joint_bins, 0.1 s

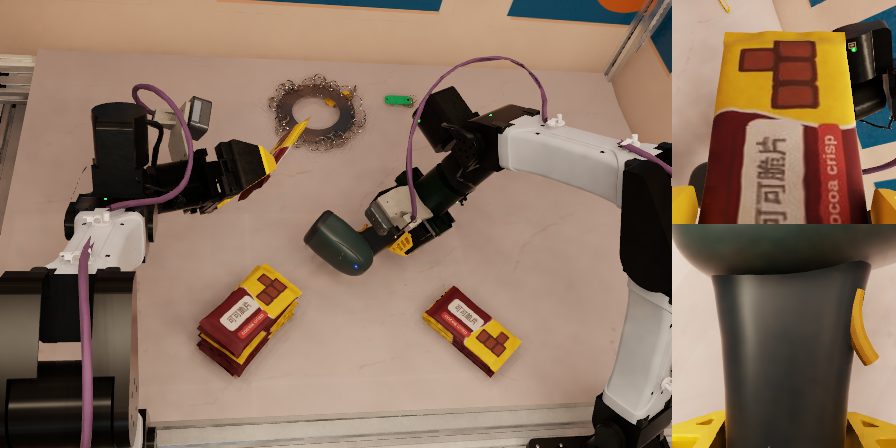R joints 28 112 82 -47 -29 -96, 325 -46 81, -6 51 -85, 81 53 25, 38. L joints -1 77 40 11 63 -39, 325 152 215, 39 -90 -20, -34 -34 87, 66. Camera -239 205 887, 58 -18 -80, -10 -98 14

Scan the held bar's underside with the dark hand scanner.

127 135 131 128 129 131 0 128 128 128 128 128 128 65
